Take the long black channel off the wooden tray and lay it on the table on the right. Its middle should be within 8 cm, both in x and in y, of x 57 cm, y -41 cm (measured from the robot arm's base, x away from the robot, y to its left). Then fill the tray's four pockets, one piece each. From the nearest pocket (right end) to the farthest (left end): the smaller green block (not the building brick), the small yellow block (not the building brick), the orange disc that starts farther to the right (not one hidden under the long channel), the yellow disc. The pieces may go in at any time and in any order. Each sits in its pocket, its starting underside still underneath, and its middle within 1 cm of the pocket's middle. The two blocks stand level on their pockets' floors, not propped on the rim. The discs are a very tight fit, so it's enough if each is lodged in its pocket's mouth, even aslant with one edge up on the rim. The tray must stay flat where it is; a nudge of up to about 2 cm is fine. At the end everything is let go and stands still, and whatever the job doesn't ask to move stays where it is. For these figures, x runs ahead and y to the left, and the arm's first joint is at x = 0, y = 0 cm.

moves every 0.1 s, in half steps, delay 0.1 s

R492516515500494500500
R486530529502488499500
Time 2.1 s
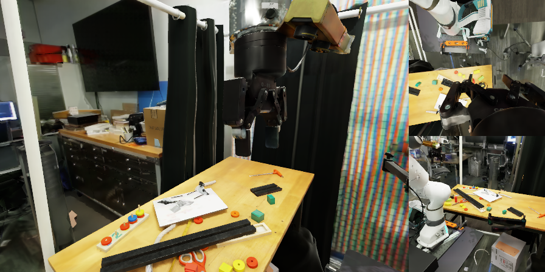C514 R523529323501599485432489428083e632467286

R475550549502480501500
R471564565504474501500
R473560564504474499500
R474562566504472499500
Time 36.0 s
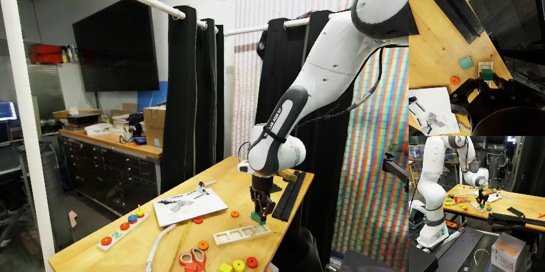C514 R551621412500600500528500404031e591471345

R502496499
hold
hold
hold
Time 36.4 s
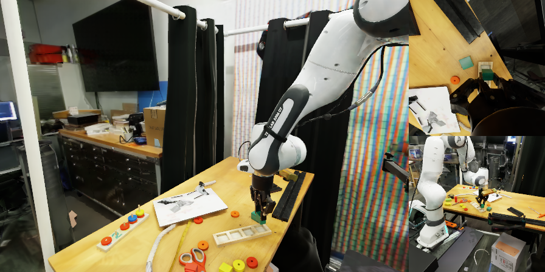C514 R551620412500600500528500404031e592471344

hold
R499516498
R499526496
R499530496
R498536501
R495538504
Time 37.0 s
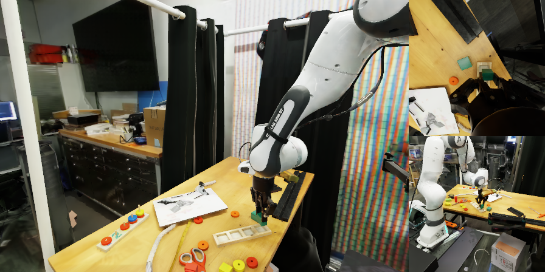C514 R552622410500600500527500404031e591471345

R495540506
R494534508
R494532508
R495532510
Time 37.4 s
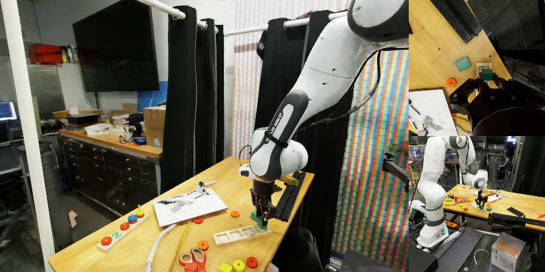C514 R552625410500600500528500404031e591472347

R495534510
R495534512
R495530512
R495524512
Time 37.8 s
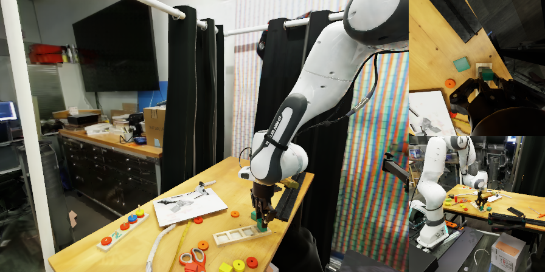C514 R551627409500600500528500404031e590473348

R496520514
R496518514
R496518514
R496518514
R496518514
R497518511
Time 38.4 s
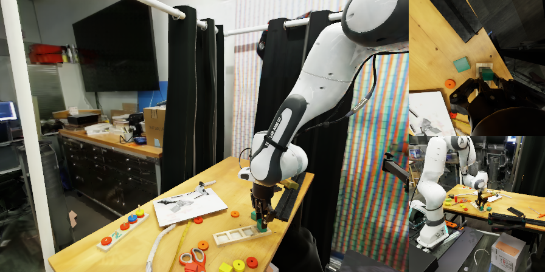C514 R551627410500600500527500404031e590473349

R498518509
R498518507
R498518507
R498502507
R498488507
R497470509
R497454511
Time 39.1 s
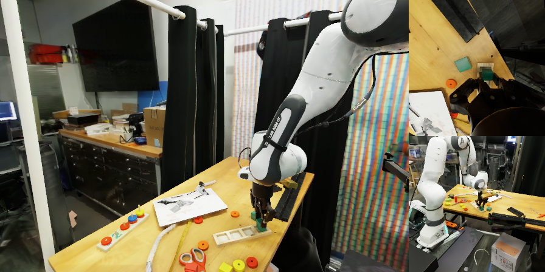C514 R551627411499600500527501404031e590473348

R500456506
R502462499
R505474494
R503482491
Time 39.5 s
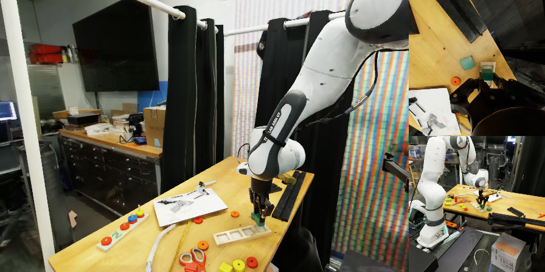C514 R550623413499600501527501404031e590472347

R505486490
R505488490
R504488493
R501490496
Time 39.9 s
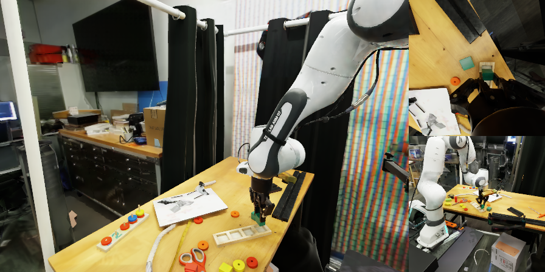C514 R551622412500600500527500404031e591472346

R501494496
R499498496
R499500496
R499502496
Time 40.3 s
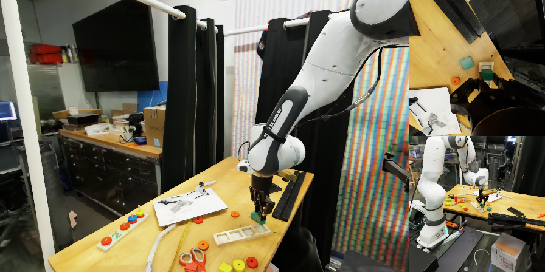C514 R551621412500600500527500404031e591471345

R499502496
hold
hold
hold
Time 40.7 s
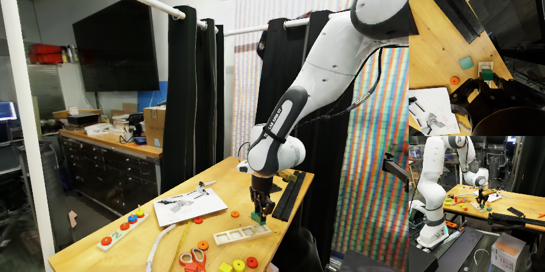C514 R551621412500600499527499404031e591471345

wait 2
R500512500
R499522498
R499522498
R499528502
R495534506
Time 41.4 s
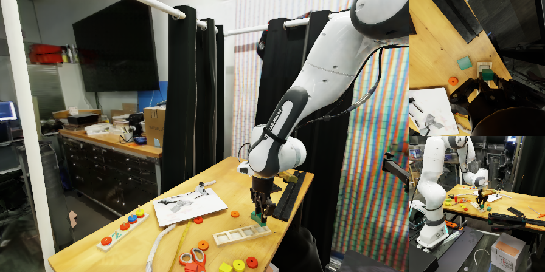C514 R551622411500600499528499404031e591471345

R496538507
R496534507
R497534509
R495534510
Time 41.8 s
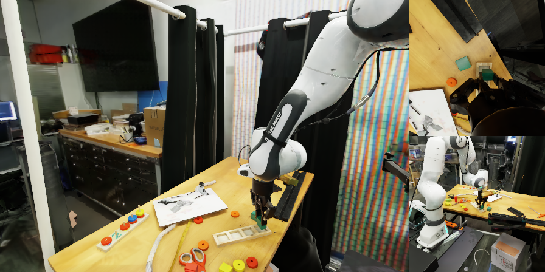C514 R551625410500600499528499404031e590472347

R495536512
R495534512
R495530512
R496524514
